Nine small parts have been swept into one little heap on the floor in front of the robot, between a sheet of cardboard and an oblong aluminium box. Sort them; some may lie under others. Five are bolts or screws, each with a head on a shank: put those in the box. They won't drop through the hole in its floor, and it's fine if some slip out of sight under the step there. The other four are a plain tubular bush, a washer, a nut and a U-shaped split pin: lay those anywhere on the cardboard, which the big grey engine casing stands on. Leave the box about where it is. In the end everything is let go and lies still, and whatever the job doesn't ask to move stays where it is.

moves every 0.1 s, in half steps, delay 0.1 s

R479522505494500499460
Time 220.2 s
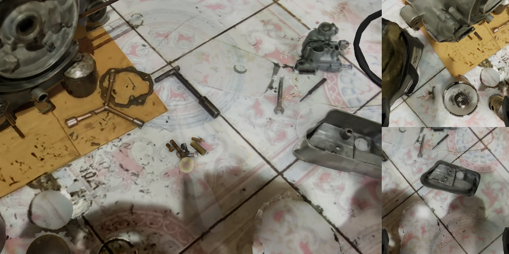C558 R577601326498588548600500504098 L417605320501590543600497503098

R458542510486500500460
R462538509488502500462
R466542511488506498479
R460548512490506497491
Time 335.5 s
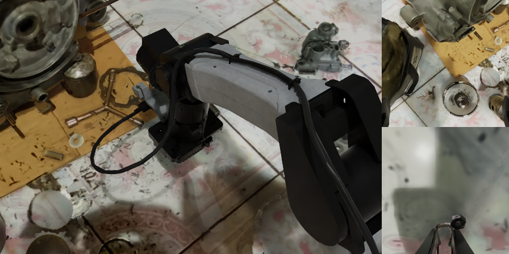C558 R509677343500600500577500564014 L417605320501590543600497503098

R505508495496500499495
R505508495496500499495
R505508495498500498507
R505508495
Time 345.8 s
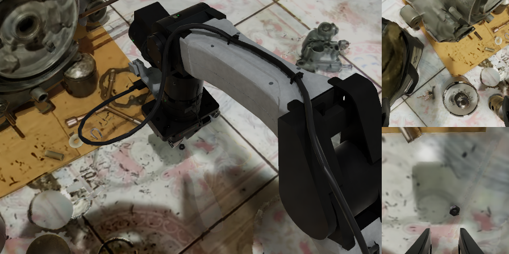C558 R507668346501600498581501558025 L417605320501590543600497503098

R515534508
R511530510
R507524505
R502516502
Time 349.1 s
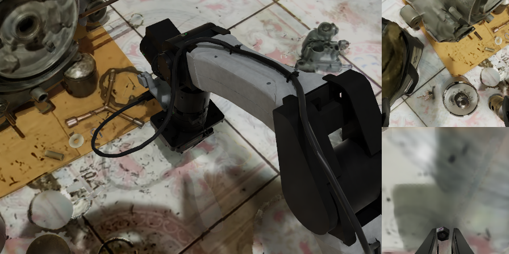C558 R510677348500600499581500559013 L417605320501590543600497503098

R501506496498500498495
R501506496498500498495
R501506496498500500495
R499506496498500500495
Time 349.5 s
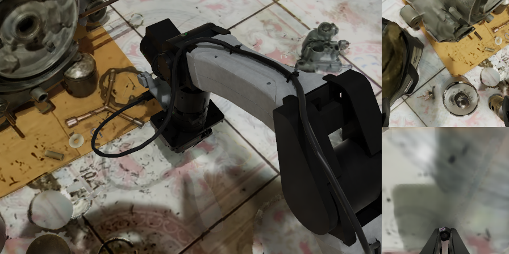C558 R510677348500600500581500559010 L417605320501590543600497503098

R501506496498500500495
R501506496498500498507
R501506496
R501506496
R499506496
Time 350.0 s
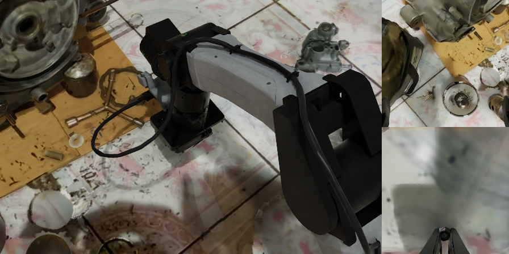C558 R510677348500600500581500559010 L417605320501590543600497503098

R499506496
R499506496
R499506496
R499506496
R491490509504500503500
R483474522509500507500
R473446522509500507500
R464418525509500507500
R437416529516500514500
R413432532523500522500
R404450519523500522500
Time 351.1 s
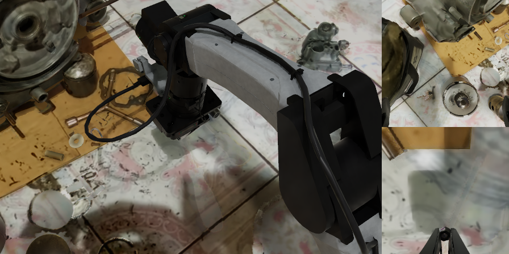C558 R506670351498600503581500559010 L417605320501590543600497503098

R397462516523500523500
R396468518523502523500
R398470520521502523500
R427470514514502518500
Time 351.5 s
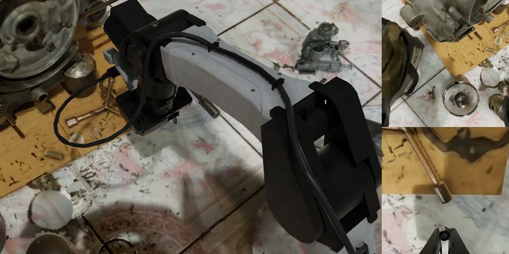C558 R492669354489598514580501560010 L417605320501590543600497503098

R440482512508502511500
R446490512505504509500
R444494512505502507500
R449494507505502507500
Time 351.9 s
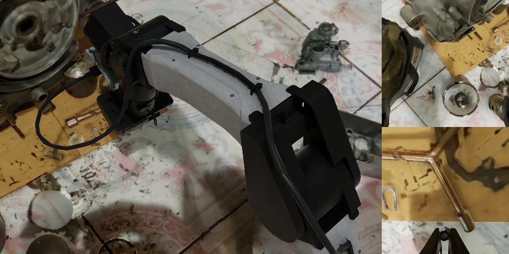C558 R485671355486598516580502560010 L417605320501590543600497503098

R452486507505500507500
R458478508505502507500
R465474507507502507500
R469478506507500507500
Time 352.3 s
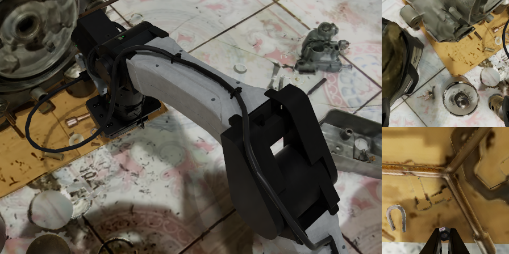C558 R481675355486598515580502559010 L417605320501590543600497503098

R473480504507500507500
R475484505507500507500
R477484503505500505500
R482488499
